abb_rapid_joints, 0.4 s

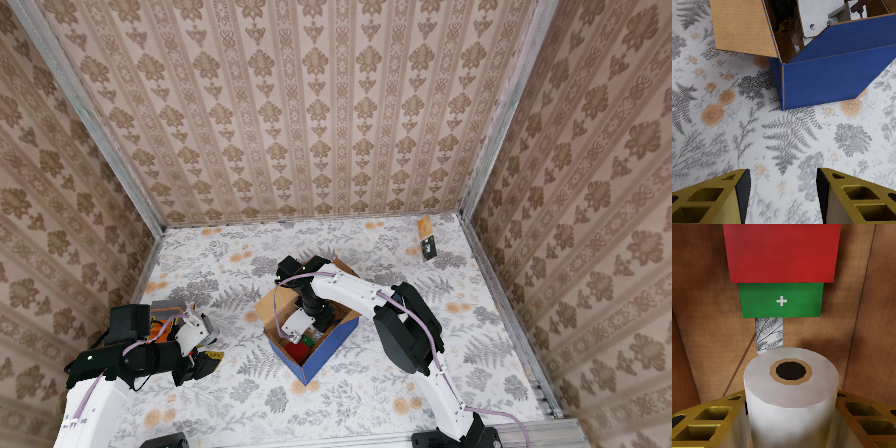R joints 45 127 104 -65 1 -91, 310 4 67, 4 2 -100, 69 72 4, 37. L joints 8 53 47 -62 41 59, 200 227 190, 37 -60 -70, -85 -53 0, 40. Camera -89 -35 896, 67 -4 -74, -7 -100 -1
T_ROB_R: MoveAbsJ [45.5,126.6,104.5,-65.1,0.8,-90.9], vmax, fine, tool0;
T_ROB_R: g_MoveTo 36.9;
T_ROB_L: MoveAbsJ [8.4,53.0,46.9,-61.9,40.5,58.6], vmax, fine, tool0;
T_ROB_L: g_MoveTo 39.9;

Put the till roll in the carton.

T_ROB_R: MoveAbsJ [45.7,127.2,100.8,-63.1,0.6,-89.4], vmax, fine, tool0;
T_ROB_R: g_MoveTo 30.9;
T_ROB_L: g_MoveTo 40.0;
